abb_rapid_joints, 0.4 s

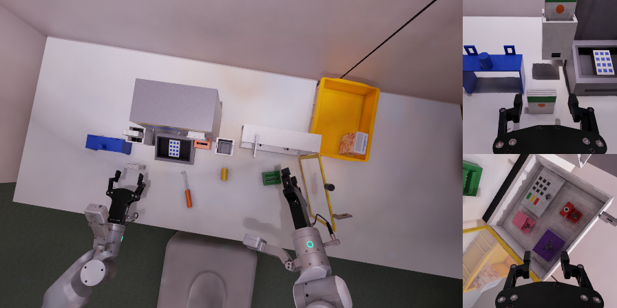R joints 104 54 -107 -104 -15 17 40, 593 -189 208, 78 19 -60, 40 58 71, 41. L joints -8 50 29 -116 -59 19 40, 528 253 78, 94 0 -34, 0 -100 0, 61. Camera 605 -44 812, 5 1 -100, 14 -99 0
T_ROB_R: MoveAbsJ [104.1,53.9,-106.7,-103.7,-14.8,16.8,39.8], vmax, fine, tool0;
T_ROB_R: g_MoveTo 40.5;
T_ROB_L: MoveAbsJ [-7.7,49.9,29.5,-115.5,-59.3,19.2,40.3], vmax, fine, tool0;
T_ROB_L: g_MoveTo 60.6;

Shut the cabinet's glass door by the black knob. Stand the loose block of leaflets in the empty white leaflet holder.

T_ROB_R: MoveAbsJ [93.3,60.7,-93.5,-110.1,12.1,35.7,22.9], vmax, fine, tool0;
T_ROB_R: g_MoveTo 40.1;
T_ROB_L: MoveAbsJ [-7.2,50.3,29.4,-115.3,-59.1,18.7,40.1], vmax, fine, tool0;
T_ROB_L: g_MoveTo 61.5;
